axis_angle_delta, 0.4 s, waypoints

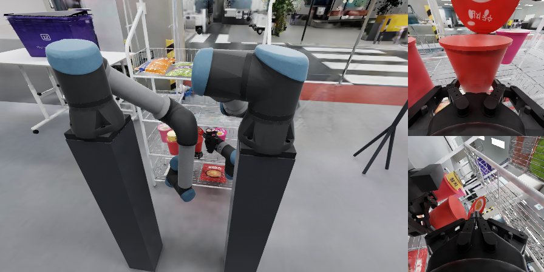R 529 -9 -360, 71 71 -1, 36 -34 87, 1. L 543 63 -508, 90 -18 -40, -20 -98 0, 77. Camera -466 -144 323, 82 12 -57, 14 -99 0

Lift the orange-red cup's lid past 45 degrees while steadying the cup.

right position: 0.6 -1.7 0.6; rotation: -0.73 -0.68 0.00 8.7; gripper: 0.0
left position: 0.0 0.0 0.0; gripper: 3.7
